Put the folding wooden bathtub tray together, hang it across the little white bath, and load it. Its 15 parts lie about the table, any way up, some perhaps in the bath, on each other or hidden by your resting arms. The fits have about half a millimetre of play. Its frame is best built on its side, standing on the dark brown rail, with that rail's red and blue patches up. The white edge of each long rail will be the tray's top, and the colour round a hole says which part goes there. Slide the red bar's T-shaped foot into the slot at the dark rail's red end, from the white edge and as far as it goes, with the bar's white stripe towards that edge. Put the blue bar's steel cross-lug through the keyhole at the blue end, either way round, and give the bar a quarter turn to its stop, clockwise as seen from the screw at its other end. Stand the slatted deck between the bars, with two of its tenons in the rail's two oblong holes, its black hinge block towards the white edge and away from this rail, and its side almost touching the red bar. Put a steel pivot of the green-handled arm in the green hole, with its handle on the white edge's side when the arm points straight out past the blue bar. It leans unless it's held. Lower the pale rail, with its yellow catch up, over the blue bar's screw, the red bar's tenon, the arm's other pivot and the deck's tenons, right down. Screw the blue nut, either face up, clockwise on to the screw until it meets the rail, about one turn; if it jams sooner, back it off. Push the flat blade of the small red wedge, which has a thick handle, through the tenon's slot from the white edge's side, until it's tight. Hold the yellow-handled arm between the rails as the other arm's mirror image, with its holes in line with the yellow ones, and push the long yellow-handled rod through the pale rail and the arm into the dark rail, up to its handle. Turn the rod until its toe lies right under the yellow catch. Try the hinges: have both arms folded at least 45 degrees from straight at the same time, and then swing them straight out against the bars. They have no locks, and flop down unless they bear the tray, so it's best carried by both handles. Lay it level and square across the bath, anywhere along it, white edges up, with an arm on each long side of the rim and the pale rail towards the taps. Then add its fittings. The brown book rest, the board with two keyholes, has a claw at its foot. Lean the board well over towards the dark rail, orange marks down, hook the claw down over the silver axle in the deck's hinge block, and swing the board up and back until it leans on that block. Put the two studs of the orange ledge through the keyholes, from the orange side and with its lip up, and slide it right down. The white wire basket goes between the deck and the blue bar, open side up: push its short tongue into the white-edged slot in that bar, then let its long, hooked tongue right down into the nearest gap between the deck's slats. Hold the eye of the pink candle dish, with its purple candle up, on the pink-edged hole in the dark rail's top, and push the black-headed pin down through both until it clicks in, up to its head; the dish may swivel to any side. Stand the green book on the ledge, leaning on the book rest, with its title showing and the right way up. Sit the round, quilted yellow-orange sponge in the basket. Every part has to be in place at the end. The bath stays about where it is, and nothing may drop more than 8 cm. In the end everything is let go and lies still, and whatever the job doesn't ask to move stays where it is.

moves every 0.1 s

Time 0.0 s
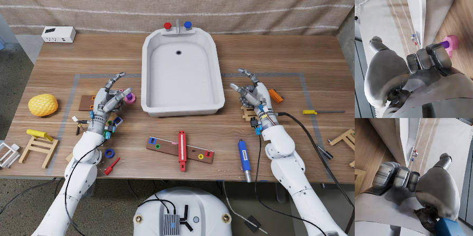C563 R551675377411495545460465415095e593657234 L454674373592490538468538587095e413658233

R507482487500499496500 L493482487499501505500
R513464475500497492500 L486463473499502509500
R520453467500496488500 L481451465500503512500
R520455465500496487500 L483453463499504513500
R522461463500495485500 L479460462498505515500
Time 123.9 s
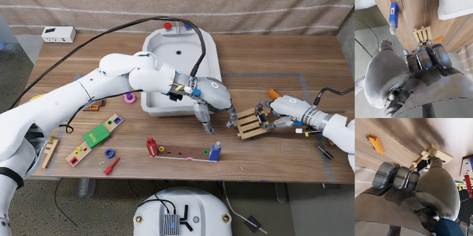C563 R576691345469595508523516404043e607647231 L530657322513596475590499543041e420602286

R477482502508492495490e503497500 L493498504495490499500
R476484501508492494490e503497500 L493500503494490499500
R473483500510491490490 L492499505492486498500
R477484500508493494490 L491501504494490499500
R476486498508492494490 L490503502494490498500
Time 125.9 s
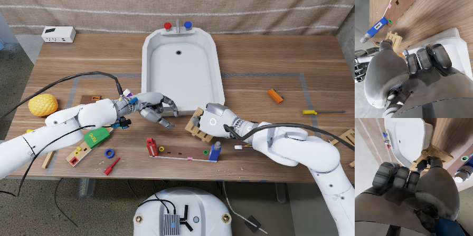C563 R524673335508578562586526456043e604650233 L494678339555575463521531593041e390610260

R475498485509492493490 L474526504493488498500e495511487
R474499484508491494490 L472528505493488499500e496511487
R471502480508490492490 L484517502496493500500
R468502478510490491490 L495506501
R475500482507492494490
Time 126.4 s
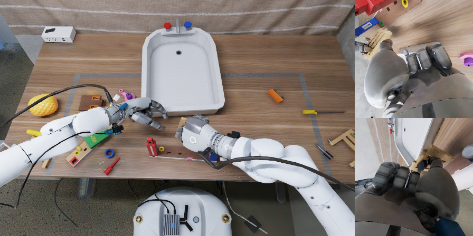C563 R511675327509567574594518472043e602652233 L486686341560572465510537592041e388612257

R475502481506492494490
R474503481510491492490
R475502480507492494490
R477504480505492495490
R481504485507493494490
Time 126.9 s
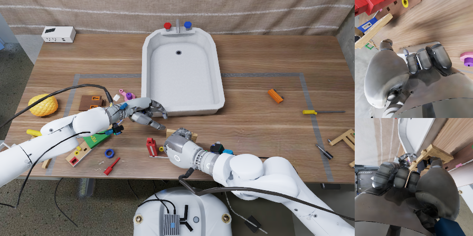C563 R501677320508556582598508485043e599653234 L486686341560572465510537592041e388612257

R480504483506493494490
R482503485505494496490
R489500493503497498490
R494504496
R496507499
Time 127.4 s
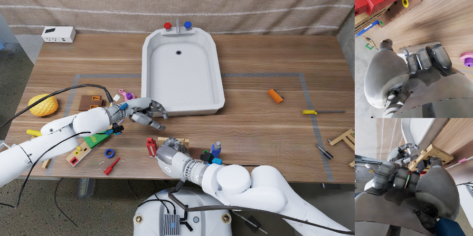C563 R496679316506551586600504491043e597654235 L486686341560572465510537592041e388612257

R497509498501499499490
R498510497e504497500
R498509497
R499509499
R499508500
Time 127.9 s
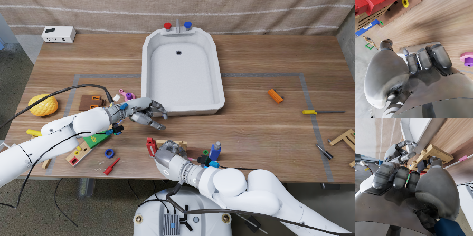C563 R494682315505550586600503492043e598654234 L486686341560572465510537592041e388612257

R500506499500499499490
R501504499
hold
hold
hold
R500502502501500500490
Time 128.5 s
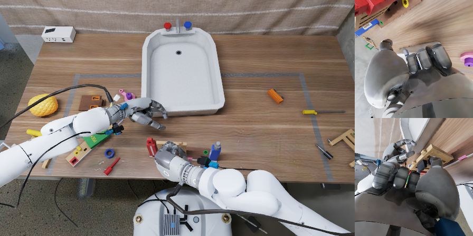C563 R494684315505551586600503492043e598654234 L486686341560572465510537592042e388612257

R498502504502501501490
R498502502
R499502498
R499501498
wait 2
R499501499
R499502499
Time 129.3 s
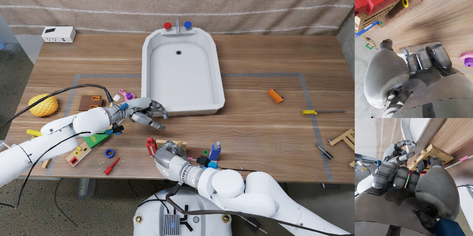C563 R494684316506549587600504492043e598654233 L486686341560572465510537592042e388612257

R500504500
R500505500
R500506499
R501508498
R501509498
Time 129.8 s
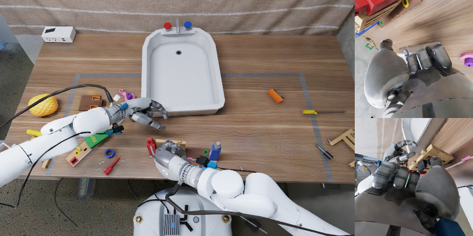C563 R493684317505548588600505492043e598654233 L486686341560572465510537592042e388612257

R502510498
R502510497
R502511496
R500500500500500500490
hold
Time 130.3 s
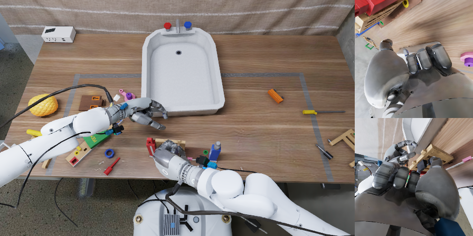C563 R493684317505547588599505492043e598654233 L486686341560572465510537592042e388612257

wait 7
R501500499
R502500499499501499490
R502499498
R502498498498501499490
R501499499
R500499502
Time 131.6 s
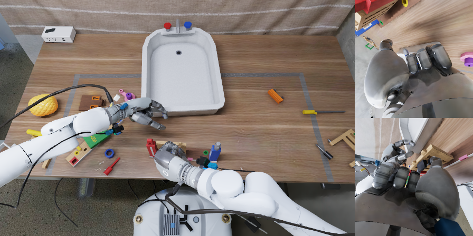C563 R494685316506550586599504491043e598655233 L486686341560572465510537592042e388612257

R499498503
R500498503
R499498502
R500497502
R500497502
R499497502
R499497502
R500497502
R500497502
R499497502
R499497502
R500497502
R500497502
R499497502
R499497502
R500497502
R500497502
R499497502
R499497502
R500497502
R500497502
R499497502
R499497502
R500497502
R500497502
R499499502
R500500502501499500490
R500501502
R500501502
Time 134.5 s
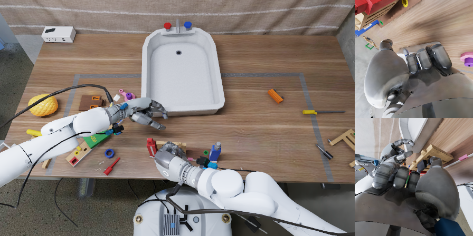C563 R494686316506550586600503492043e598655233 L486686341560572465510537592042e388612257

R500500502
R500500502
hold
R500500501
R500499501
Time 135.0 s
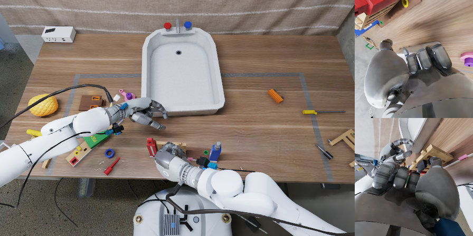C563 R494687316506550586600503492043e598655233 L486686341560572465510537592042e388612257

hold
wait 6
R500499501500499501522
R500499501500499501522
R501499501500500500519
R501500500500501500505
